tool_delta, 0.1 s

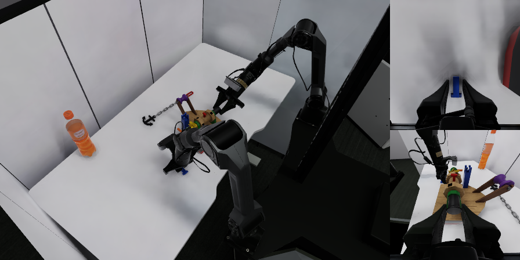R 97 825 768, -67 43 -60, -67 1 74, 30. L -61 923 548, -11 99 12, 76 0 65, 29. Camera 937, 0 78 62, 100 0 0

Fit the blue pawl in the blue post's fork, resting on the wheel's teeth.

R500500500500500500486 L500500500500500500501
